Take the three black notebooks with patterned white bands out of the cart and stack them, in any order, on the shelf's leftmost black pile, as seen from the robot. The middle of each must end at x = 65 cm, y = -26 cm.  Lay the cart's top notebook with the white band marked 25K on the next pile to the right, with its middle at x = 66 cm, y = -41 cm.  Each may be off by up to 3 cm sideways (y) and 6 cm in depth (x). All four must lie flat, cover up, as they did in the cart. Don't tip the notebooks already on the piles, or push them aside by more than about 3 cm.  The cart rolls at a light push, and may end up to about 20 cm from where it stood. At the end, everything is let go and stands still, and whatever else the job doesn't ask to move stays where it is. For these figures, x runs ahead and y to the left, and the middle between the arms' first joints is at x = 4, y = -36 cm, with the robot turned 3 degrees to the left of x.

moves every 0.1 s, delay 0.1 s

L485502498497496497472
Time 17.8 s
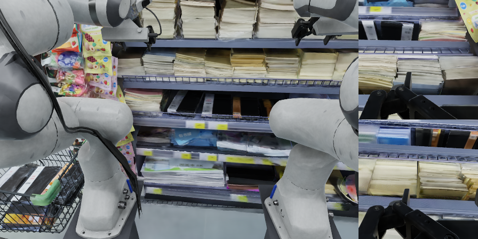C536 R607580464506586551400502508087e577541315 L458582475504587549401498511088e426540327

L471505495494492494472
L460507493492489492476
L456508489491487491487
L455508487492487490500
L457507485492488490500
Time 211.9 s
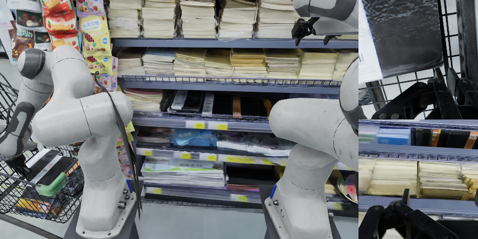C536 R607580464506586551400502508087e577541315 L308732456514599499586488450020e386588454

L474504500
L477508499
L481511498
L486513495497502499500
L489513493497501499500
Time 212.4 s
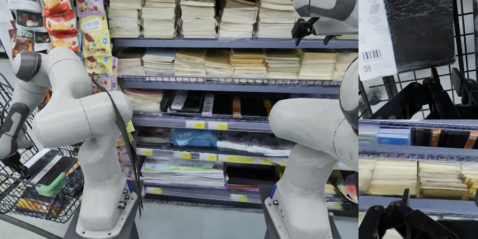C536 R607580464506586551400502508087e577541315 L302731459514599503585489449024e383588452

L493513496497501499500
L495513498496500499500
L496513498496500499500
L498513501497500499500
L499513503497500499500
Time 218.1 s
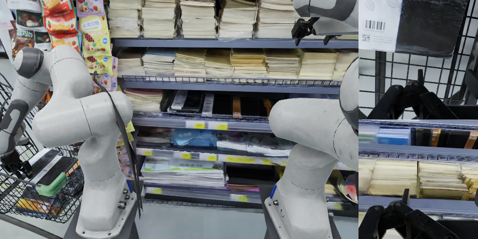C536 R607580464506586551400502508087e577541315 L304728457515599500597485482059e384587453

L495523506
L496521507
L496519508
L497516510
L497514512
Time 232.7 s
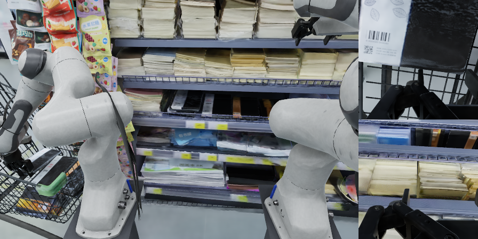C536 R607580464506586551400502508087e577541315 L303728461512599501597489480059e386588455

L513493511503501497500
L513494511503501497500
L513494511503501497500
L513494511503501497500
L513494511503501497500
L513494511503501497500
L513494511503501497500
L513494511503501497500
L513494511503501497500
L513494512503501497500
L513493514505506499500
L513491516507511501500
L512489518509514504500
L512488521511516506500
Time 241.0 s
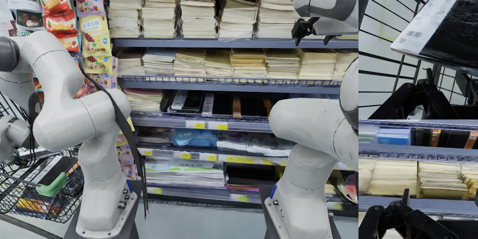C536 R607580464506586551400502508087e577541315 L294715469471582549592538492037e377569442

L502498501
L502498501
L502498500
L502498500
L501498500
L501498499
L499498500500501500500
L497497501500502499500
L494496503500503499511
L492495504500503499511
L490495504500503499519
L489496504500503499511
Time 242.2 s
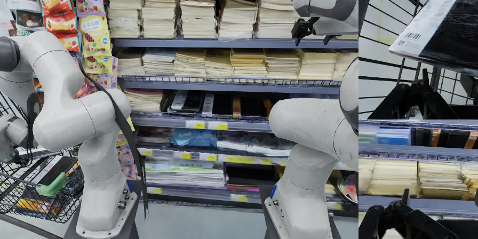C536 R607580464506586551400502508087e577541315 L293714470474583549593536488050e378569442

L489497503501503499519
L488499503501503499510
L491497505501509502519
L494495507502515506510
L497491509502521510508
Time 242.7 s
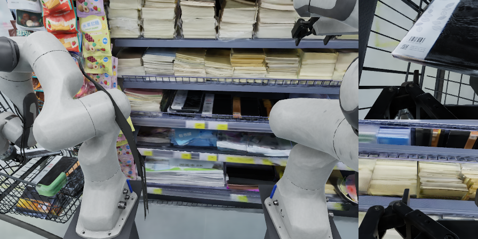C536 R607580464506586551400502508087e577541315 L291712473477584550591536481079e377569442

L500489510502525512500
L502485511501527514500
L504482512501527515500
L507480511501527516494
L510479510501526516494
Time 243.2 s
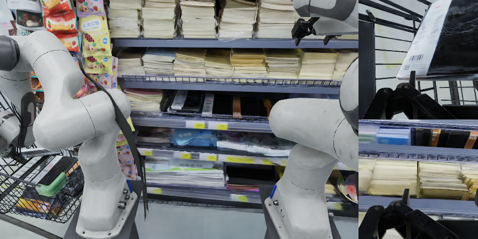C536 R607580464506586551400502508087e577541315 L292709478480581556574549455076e378567442

L513480508501526517490
L514480507501526517495
L514480506501525518489
L513481505501524518493
L512481504501524519485
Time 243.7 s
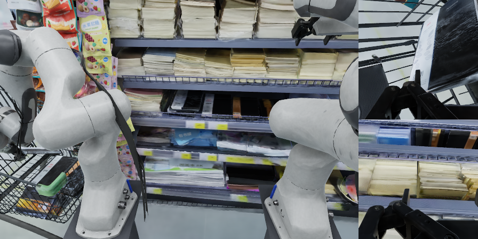C536 R607580464506586551400502508087e577541315 L296704482484578560545560434061e381564443

L511482504501524519491
L510482505502523519483
L510482505502522519491
L509483504501522519483
L508484504500522520491
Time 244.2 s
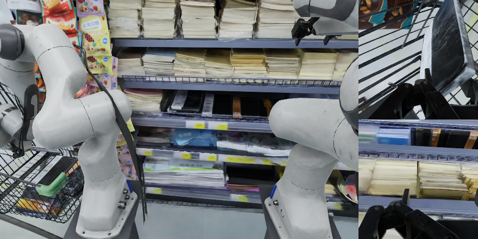C536 R607580464506586551400502508087e577541315 L300700485485577563511564424039e384561444

L507485503500521520461
L505487503500521519468
L503489501501514514472
L501491500502508509483
L500495496502504505486
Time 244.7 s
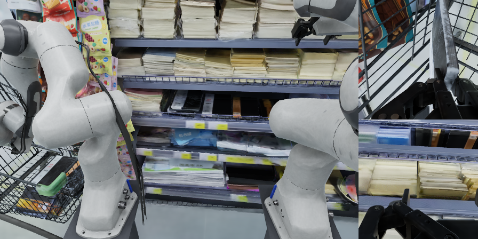C536 R607580464506586551400502508087e577541315 L302698487486576563482561423014e387559445

L499494497502502503486e498495495
L498494497502501503486
L498494497502501502490
L498495497
L497495498
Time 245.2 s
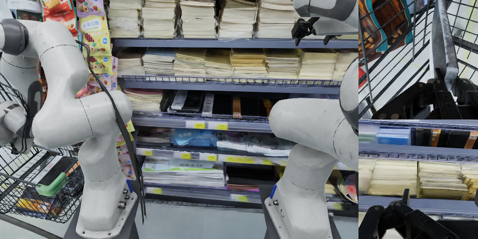C536 R607580464506586551400502508087e577541315 L303698486485575564479561424014e387558445

L497495499
L498496501
L499497502
L500499503
L501501502
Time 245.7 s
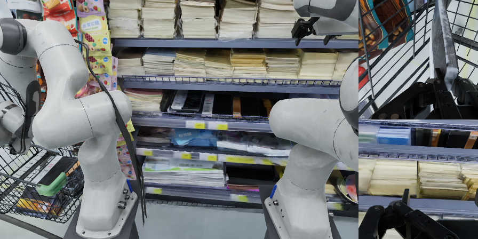C536 R607580464506586551400502508087e577541315 L302696486485574565479562424014e386557444

L501501502
hold
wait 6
L499493493497500502490
L499484486494500503490
L495469478490501505490
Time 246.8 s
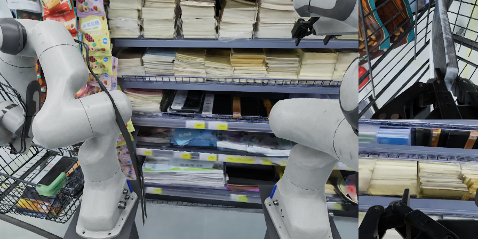C536 R607580464506586551400502508087e577541315 L302695486484575565479562424014e387555443

L492456471486502506490
L501453465486509505490
L512455461487516502490
L522461463488521500490
L526464467489524499490
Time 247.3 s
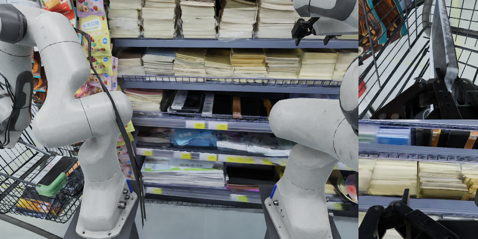C536 R607580464506586551400502508087e577541315 L300681474487583555464548420014e392545439

L529465476491525499490
L530465483492526500490
L530465489492527501490
L529465492492528502490
L528465493493528503490
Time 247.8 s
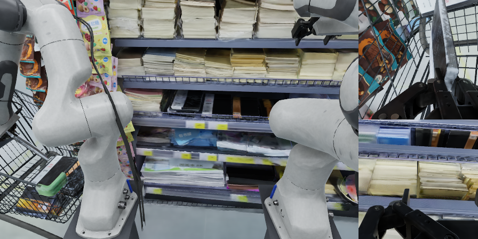C536 R607580464506586551400502508087e577541315 L309669468504588547439540431014e397535432

L527465493493528503490
L526466492493528503490
L526466491493529503490
L526467490493529503490e518478475
L526468489492528503490e518479474
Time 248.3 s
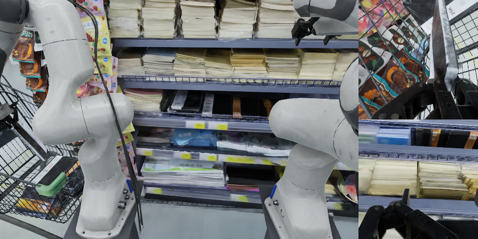C536 R607580464506586551400502508087e577541315 L318658466516592536417532454014e404528425

L526468488492528503490
L527468488492528502490
L528469487492528502490
L527471485492528502490
L528472484492528502490
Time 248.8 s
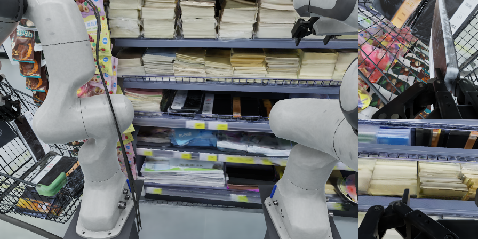C536 R607580464506586551400502508087e577541315 L328648462523595519405527483014e409522416

L529473484492528502490
L530473484493528501490
L531473484494528501490
L532473484495528500490
L533474484495528500490
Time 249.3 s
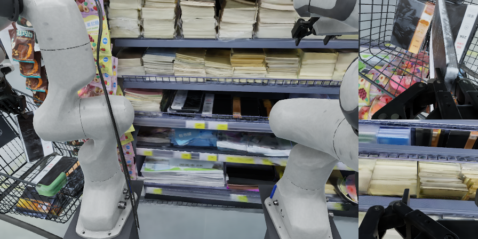C536 R607580464506586551400502508087e577541315 L339639457526596502405526515014e414517405

L534474484496528500490
L535474485497528500490
L537474486498528500490
L538473486498529500490
L538473486499529501490
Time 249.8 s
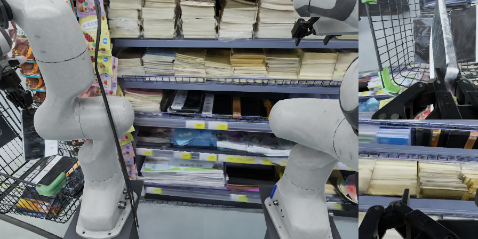C536 R607580464506586551400502508087e577541315 L353631452526596488416529547014e418514389

L538473487499529501490
L537473487500529502490
L537473487500529502490
L536474487500529503490
L536474487500528504490
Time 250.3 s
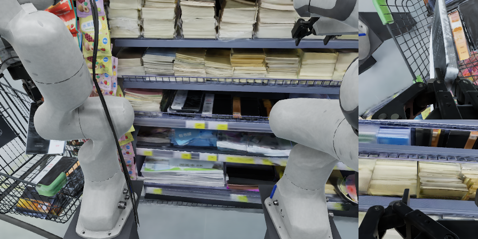C536 R607580464506586551400502508087e577541315 L368622448520596480439528574014e422516371

L536475488500528505490
L536476488500529505490
L536477489500529505490
L536478490500529506490
L534481492500527506490
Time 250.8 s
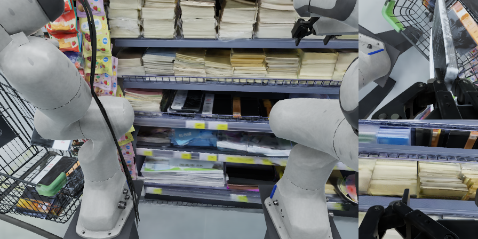C536 R607580464506586551400502508087e577541315 L383614444509597476467526591014e425520355

L529484494500525506490
L524487495500521505490
L513491497499514504490
L510492498499512504490
L507493499498511503490
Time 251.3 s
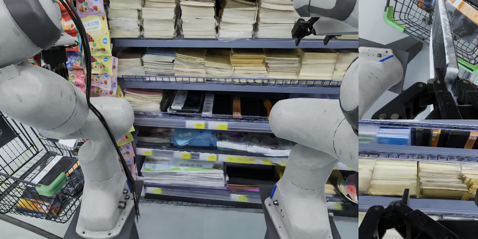C536 R607580464506586551400502508087e577541315 L394610442499597477488523597014e426526344

L507493500498511503490
L507493501498510504490
L506493501498509504490
L505493501498508504490
L504493501498508503490
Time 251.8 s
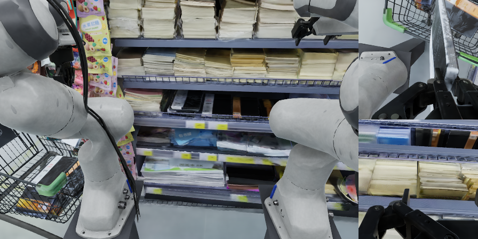C536 R607580464506586551400502508087e577541315 L398609442496597477498523597014e425528341

L504494501499508503490
L501494501499506503490
L499495501498504503490
L497495501498503503490
L496495502498503502490
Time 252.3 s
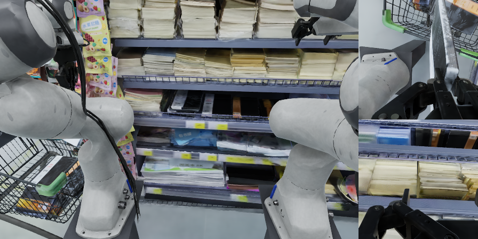C536 R607580464506586551400502508087e577541315 L400608441494597477502523597014e425529340

L496495503498502502490
L496495503498502503490
L496495503498502502490
L496495503
L497496503
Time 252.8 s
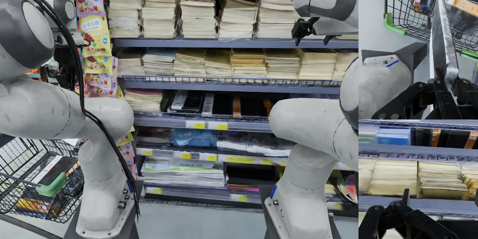C536 R607580464506586551400502508087e577541315 L400608441491597477505524597014e424529340

L497498502
L498500502
L499502501
hold
hold
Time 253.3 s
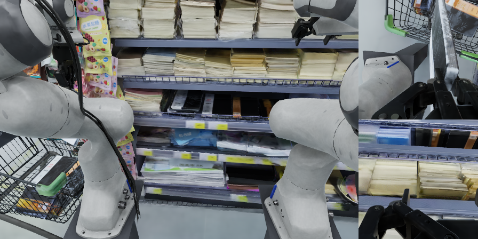C536 R607580464506586551400502508087e577541315 L399607442491597475504525597014e423528341

hold
L515498499501508501490
L529495498500516502490
L542494497500523503490
L549496494500527503490
